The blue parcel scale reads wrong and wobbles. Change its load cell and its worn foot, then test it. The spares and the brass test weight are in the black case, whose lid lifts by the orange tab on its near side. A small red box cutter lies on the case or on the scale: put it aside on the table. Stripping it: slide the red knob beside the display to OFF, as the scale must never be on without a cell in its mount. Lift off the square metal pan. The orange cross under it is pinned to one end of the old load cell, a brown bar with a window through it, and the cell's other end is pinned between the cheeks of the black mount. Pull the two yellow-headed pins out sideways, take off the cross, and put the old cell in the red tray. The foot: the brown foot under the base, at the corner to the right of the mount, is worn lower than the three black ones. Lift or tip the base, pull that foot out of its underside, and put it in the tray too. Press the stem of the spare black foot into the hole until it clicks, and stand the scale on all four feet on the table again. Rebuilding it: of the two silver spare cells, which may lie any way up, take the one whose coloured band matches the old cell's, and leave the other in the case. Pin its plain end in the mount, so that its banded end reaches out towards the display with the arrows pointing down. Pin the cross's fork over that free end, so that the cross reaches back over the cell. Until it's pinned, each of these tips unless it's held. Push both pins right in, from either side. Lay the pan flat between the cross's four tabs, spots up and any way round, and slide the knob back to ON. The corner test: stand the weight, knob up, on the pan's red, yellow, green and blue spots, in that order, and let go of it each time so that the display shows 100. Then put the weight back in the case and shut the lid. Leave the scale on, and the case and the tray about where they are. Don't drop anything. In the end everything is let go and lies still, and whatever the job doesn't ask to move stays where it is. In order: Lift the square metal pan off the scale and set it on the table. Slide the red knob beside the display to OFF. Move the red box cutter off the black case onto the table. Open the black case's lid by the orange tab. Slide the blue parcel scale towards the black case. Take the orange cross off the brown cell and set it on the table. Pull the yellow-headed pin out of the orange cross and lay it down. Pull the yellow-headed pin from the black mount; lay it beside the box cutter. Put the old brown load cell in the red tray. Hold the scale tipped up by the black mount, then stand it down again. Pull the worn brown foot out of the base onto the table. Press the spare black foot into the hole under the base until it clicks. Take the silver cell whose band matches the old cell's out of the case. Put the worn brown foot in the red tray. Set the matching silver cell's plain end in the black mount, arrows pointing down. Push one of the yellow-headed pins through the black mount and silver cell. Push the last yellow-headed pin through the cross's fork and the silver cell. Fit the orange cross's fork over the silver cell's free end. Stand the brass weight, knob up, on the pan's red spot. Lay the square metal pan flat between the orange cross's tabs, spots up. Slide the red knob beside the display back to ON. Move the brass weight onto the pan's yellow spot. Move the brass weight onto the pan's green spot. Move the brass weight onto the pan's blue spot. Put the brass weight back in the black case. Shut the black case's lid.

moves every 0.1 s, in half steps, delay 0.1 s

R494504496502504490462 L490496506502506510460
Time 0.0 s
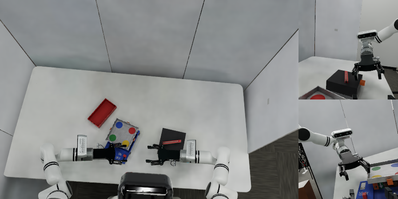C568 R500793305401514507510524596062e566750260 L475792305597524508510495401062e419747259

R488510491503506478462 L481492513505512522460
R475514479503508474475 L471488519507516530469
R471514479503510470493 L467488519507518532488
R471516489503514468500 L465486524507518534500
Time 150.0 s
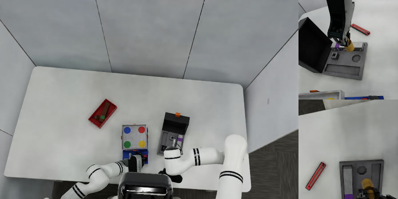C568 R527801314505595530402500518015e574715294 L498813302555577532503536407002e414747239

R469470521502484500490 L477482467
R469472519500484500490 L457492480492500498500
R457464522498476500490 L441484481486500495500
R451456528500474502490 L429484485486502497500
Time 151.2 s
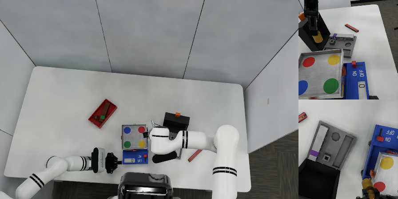C568 R504786330492595530404501471015e563703300 L467802296566574513503515401002e385724244

R466502509498486502490e482512499 L464488506490500490500
R461506516498478502490e480512499 L454482510489502486500
R461508516500482502490 L449482516487498489500
R468504509500486500490 L468484505490500490500
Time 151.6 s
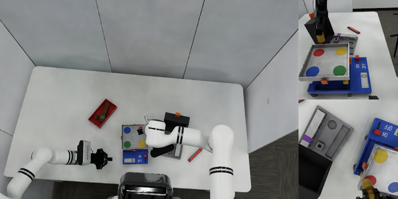C568 R497787334487595529409500459015e559704300 L457799299571570508503507400002e383721246

R476514503498490500490 L474488509494500492500
R486522501498494500490 L478490505494502492500
R490524496 L482490505496500494500
R492520498500496500490 L488490505496500494500
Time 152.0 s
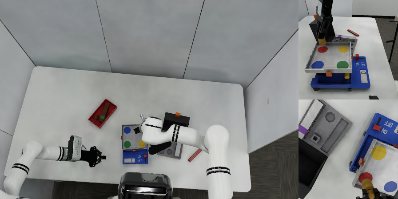C568 R493789335486595528411501454015e556705300 L451797300575566504503502400002e383720249

R492516498 L490494502
R494514498498496502490 L492494504498500496500
R496514496 L498496502
R500516496
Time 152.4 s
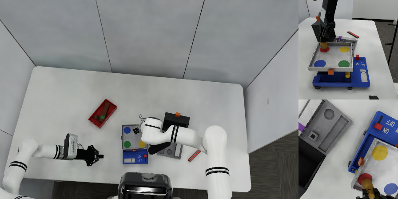C568 R492792336485595528413500452015e555706300 L449796301576565503504500400002e383720251

R498516496 L504498500
R498512496
R498506496500500500514
R498504496500500500514
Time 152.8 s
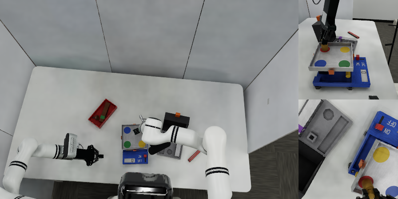C568 R492794336485595527412500452015e555707299 L449796301576564503504500400002e383720251

R498504496500500500510
R498504494
R498504494
R500502496
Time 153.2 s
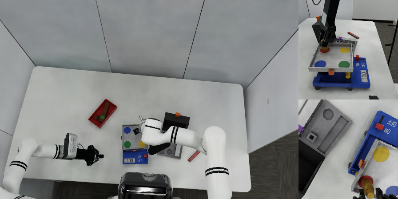C568 R492794336485595528412500452026e555707299 L449796301577564503503500400002e383721251

hold
hold
hold
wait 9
R500500500500500500480
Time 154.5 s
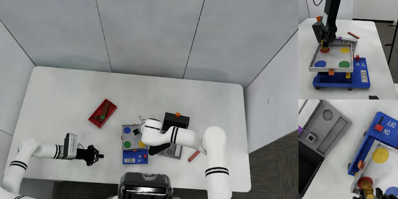C568 R492794335485595528412500452026e555708299 L449796301577564503503500400002e383721251

R500500500500500500480
R500500500500500500489
R500500500500500500493
R500500500500500500493
